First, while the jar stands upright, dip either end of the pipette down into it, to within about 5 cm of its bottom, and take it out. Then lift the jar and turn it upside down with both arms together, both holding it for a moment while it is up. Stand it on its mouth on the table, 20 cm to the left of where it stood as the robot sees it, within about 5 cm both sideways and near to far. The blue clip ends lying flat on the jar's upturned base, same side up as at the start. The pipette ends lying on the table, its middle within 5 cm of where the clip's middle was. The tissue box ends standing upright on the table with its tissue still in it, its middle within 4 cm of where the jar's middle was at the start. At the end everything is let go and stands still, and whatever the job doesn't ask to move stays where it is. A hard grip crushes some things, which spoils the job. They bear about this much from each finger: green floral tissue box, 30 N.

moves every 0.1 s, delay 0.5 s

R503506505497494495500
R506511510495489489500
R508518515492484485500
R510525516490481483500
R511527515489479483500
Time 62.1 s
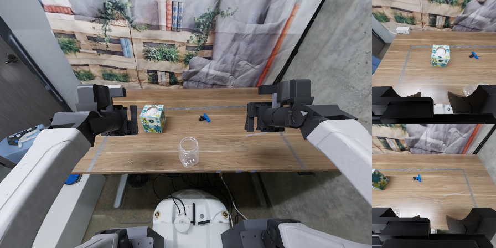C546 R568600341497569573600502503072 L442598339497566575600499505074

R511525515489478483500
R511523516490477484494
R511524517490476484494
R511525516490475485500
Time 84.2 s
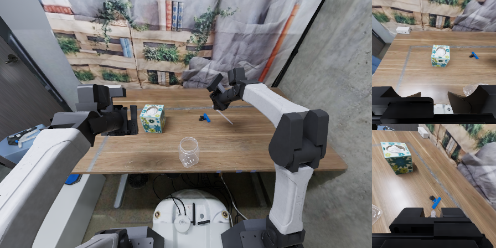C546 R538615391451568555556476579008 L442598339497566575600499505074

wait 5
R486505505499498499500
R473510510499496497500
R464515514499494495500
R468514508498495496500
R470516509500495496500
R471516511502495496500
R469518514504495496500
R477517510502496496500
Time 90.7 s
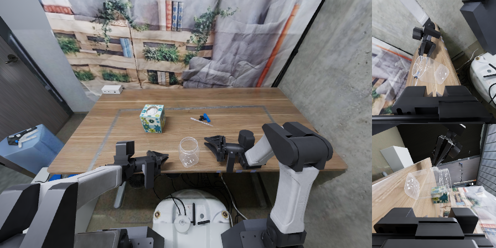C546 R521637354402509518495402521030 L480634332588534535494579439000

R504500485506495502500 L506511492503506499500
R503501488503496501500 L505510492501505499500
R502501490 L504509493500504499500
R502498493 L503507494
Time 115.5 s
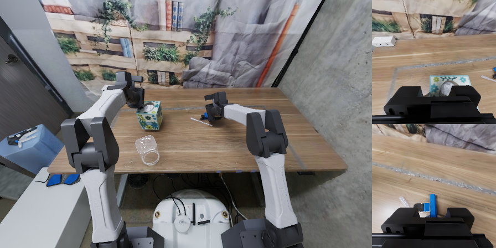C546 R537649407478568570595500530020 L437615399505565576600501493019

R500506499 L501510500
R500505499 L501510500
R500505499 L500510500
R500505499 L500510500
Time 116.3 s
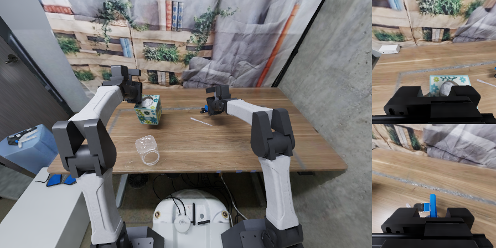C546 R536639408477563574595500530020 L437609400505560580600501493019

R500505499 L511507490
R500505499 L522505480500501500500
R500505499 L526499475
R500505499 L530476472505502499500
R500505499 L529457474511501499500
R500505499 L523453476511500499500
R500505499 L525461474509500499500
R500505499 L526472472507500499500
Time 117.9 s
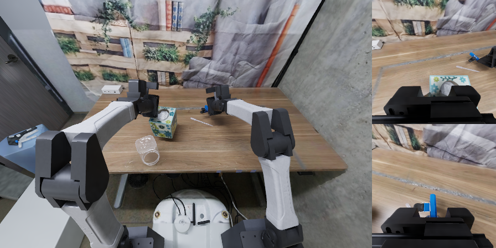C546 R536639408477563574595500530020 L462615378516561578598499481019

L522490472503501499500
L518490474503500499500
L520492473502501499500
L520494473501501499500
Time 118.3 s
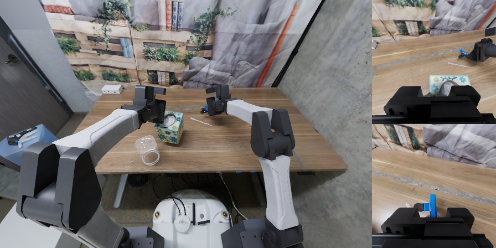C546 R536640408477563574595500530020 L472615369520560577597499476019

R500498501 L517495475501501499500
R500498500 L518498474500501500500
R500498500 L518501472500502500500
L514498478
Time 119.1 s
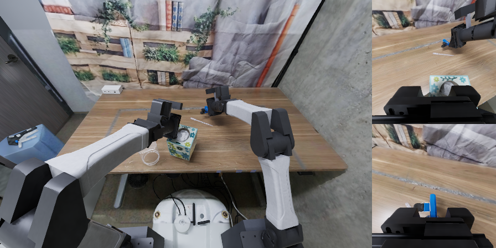C546 R536640408477563574595500530020 L488621351527565571594499465019

L497515498496497503500
L497519499495497503500
L498517499496498503500
L498516498496498503500
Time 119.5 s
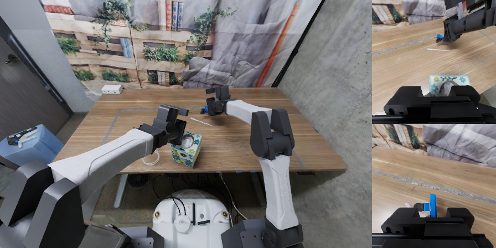C546 R536640408477563574595500530020 L491624347529567568593498463019

L498515496496499503500
L498515496495499502500
L498515496495499502500
L498515496496499502500
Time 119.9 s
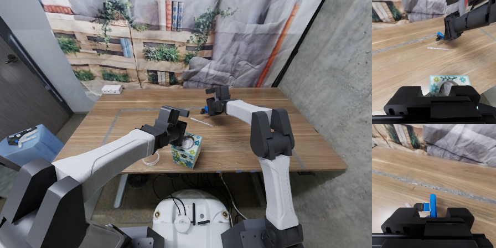C546 R536640408477563574595500530020 L491625347527568568593499464019

L498514496496499502525
L498514495496499502525
L498514495496499502516
L499508495497500501500
L499508495497500501500
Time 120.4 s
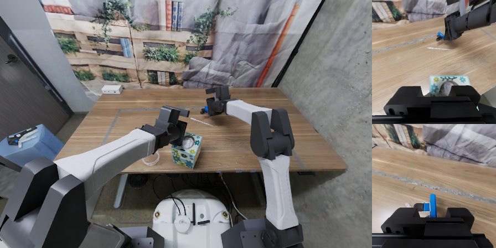C546 R536640408477563574595500530020 L491625347527568568593499464019

L499508495497500501500
L499508496
L499500496499500501500
L499493496501500500500
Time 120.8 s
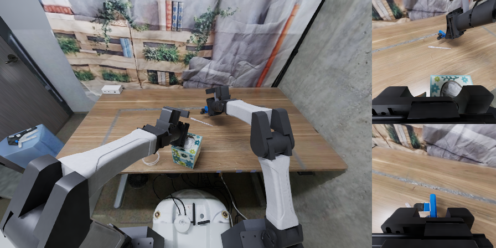C546 R536640408477563574595500530020 L491627348525569568594500465044

L499486496503500499500
L499480496505501498500
L498467495508501497500
L498455495511501495500
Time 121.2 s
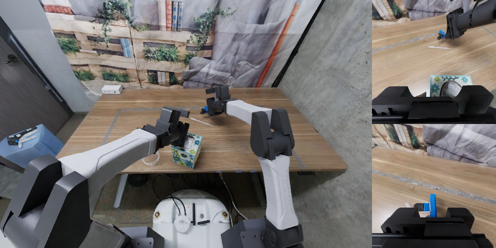C546 R536640408477563574595500530020 L491627348525569568594499466044

L498442497515500493500
L499432500518500492500
L500440502516500493500
L500454503513500495500
L500465504510500496500
L500468505509500496500
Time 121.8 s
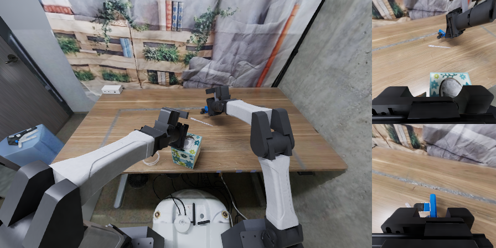C546 R536640408477563574595500530020 L490624345526568569594499466044

L500468505509500496500
L500468505509500496500
L499470505508500497500
L500476505507500497500
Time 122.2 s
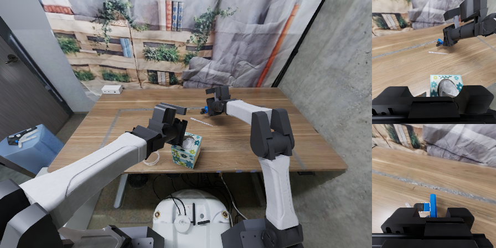C546 R536641408477563574595500530020 L490617344528563573594498465044

L500483506505500498500
L501489505503500499500
L501492503
L501495502
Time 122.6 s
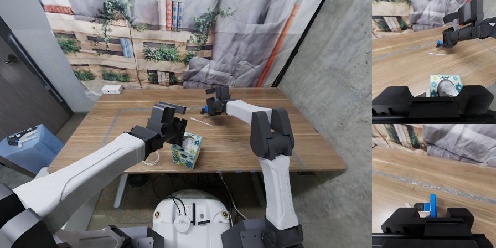C546 R536641408477563574595500530020 L490613344529560575594498465044

hold
hold
hold
R491492491499499500500 L487499494500497500500
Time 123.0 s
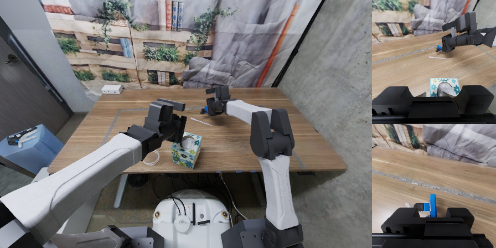C546 R536641408477563574595500530020 L490609345530556577594497465044

R482484481499497500500 L473498489500495500500
R475476473499496500500 L462499483500492500500
R479471479 L466509484497493501500
R480467481502498501500 L467517482495493502500
R483469478501498500500 L465521481494492503500
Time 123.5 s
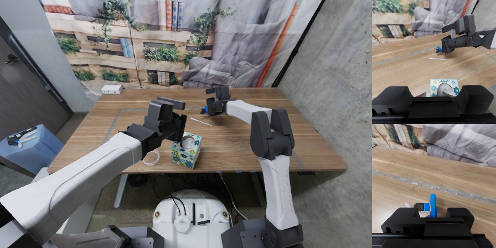C546 R536641408477564573595500530020 L490608345531556577594497465044

R482473473499498499500 L459520478494491503500
R486479480 L468516483495493502500
R483478480501499500500 L468515484495492501500
R484477477500499500500 L465517482495491501500
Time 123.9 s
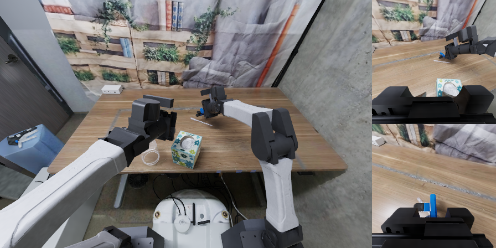C546 R527636400472565571593501536020 L481602342526551582596497472044

R483476472499498499500 L460519478494489501500
R486477480 L470517482495491501500
R485476480502499499500 L471517483495491501500
R485478477501499499500 L467519482494489501500
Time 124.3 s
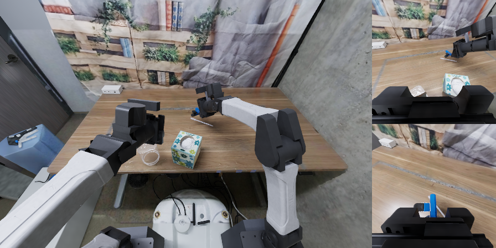C546 R520629392468565568591502541020 L470601338518551584598497480044

R483478472500498499500 L460519479493487501500
R486480480 L470518483494490501500
R485480479502498500500 L471517484495490501500
R485480477502498499500 L468519482494488500500
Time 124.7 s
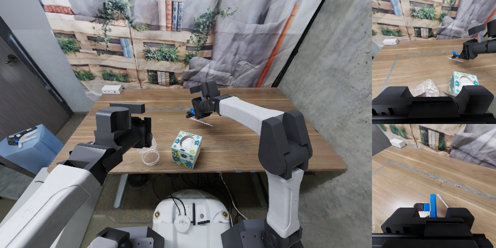C546 R513623384464566566589502546020 L459600333509551586600497491044

R483480472501497499500 L462519479494485500500
R486482479 L472518483494489500500
R485484478501498500500 L473518484494489500500
R484487476501497499500 L470519483494488499500
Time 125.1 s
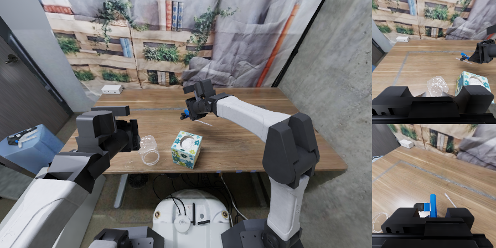C546 R505618376461566564586503551020 L448599328498551586600498503044

R480487472501496499500 L465518481494485499500
R484489478 L475518484494489499500
R483490478500497499500 L477519485494490499500
R482492477500497499500 L473518484494488499500
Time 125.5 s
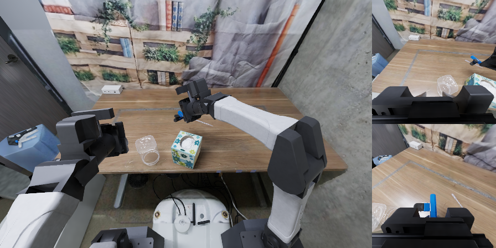C546 R498613367456566561583503556020 L437599324486551585598498517044

R478491475500496498500 L468517482494486498500
R481489481501497499500 L477517485494489498500
R479487481501497500500 L489517491495494498500
R476484483502497500500 L497516495495498498500
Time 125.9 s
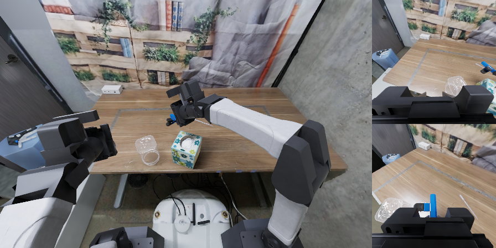C546 R490611358452566557578503562020 L427598320474551582595498531044

R474483482502497500500 L498516495495498498500
R475483487503497501500 L498516496495499498500
R478489490502498500500 L498516496495499498500
R482495494501499499500 L498515496496499498500
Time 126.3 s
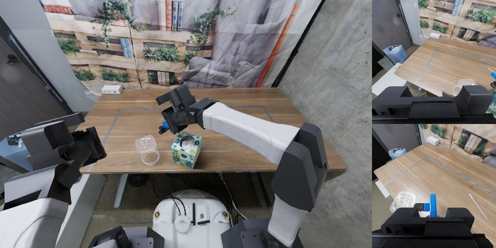C546 R482612348449569551573503568020 L419599316465552578591498542044

R484498497501500499500 L500515497496499498500
R484502498501500498500 L501513497496500498500
R486506499500500497500 L500508499
R488507501 L500504500
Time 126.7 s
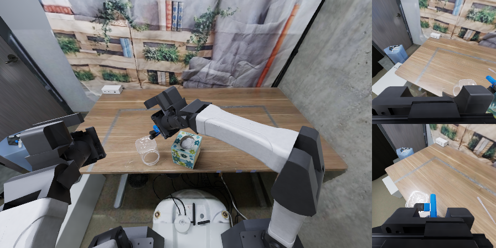C546 R474608340446569548568503573020 L418599316464552578590498543044

R489505502500501498500 L500503500
R490504502
R490503503500501498500
R490504502500500498500
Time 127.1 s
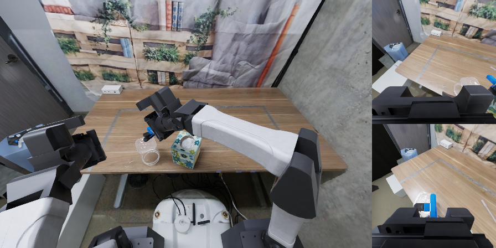C546 R470607337444569546565503576020 L418602315465555576590498543044

R491504504
R494505505
R495504506
R495504507
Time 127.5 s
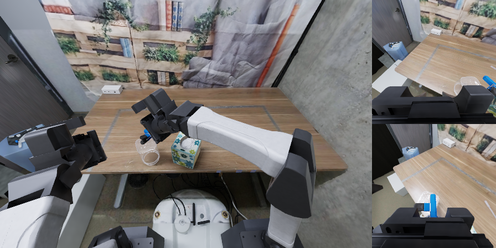C546 R468607335444570545564503577020 L419603314465556575590498543044

R496504507
R496504507
R497505505
R499503504
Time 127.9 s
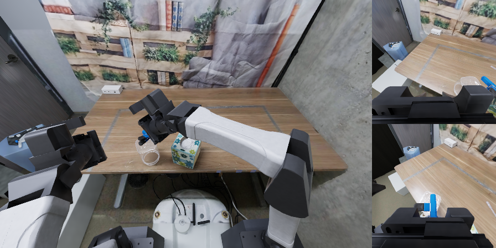C546 R467607334443570544563503577020 L418603314465556575590498543044

R500501502
R500498501
hold
hold
hold
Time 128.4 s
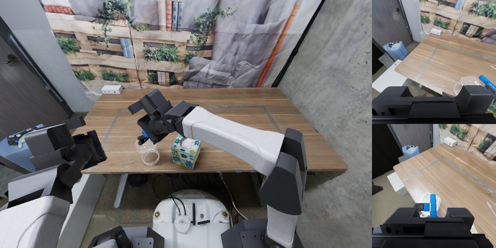C546 R466609335445571544564502577020 L418603314465556575590498543044

hold
hold
R495509503502500502500
R491517507504500504500
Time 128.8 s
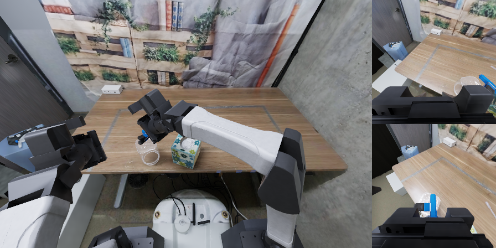C546 R466608336445570545564501576020 L418603314465556575590498543044

R493527506502500502500
R502537500498500497500
R503536499497500496500
R503535499496500495500
R504534499496500494500
R504533498496500494500
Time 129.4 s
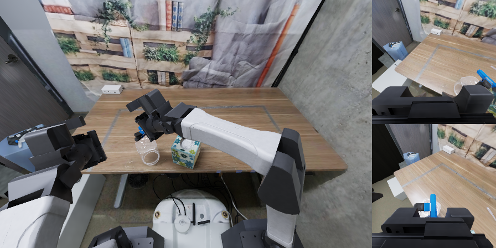C546 R462609338441564549564502576020 L418603314465556575590498543044

R505532498496500494500
R505531498496500494500
R505526498497500495500
R505520498498500496500
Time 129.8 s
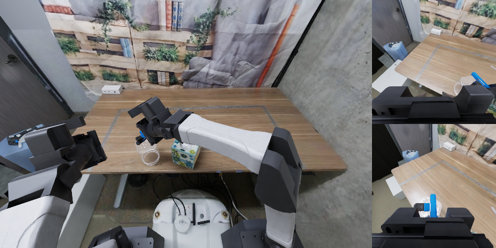C546 R461615339442566548564501576020 L418603314465556575590498543044

R505515497498500497518
R505514497498500498518
R505514497498500498513
R505514497498500497500
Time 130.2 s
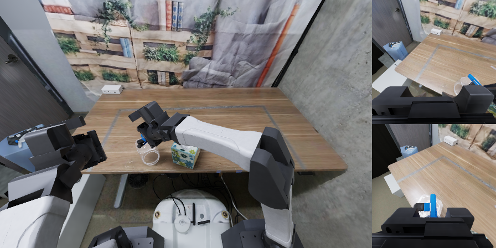C546 R461621339444569546564501576020 L418603314465556575590498543044

R506512497498500497500
R506512497498500497500
R506511497498500497500
R506503497499500499500
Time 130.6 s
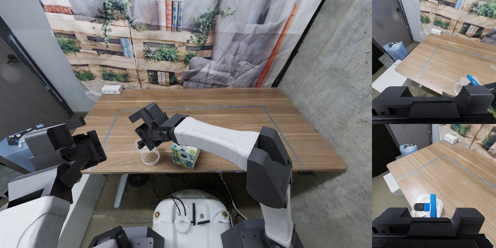C546 R461621339444569546565501576038 L418603314465556575590498543044

R506495497500500500500
R506485497501500501500
R506475496503500503500
R507460496505500506500
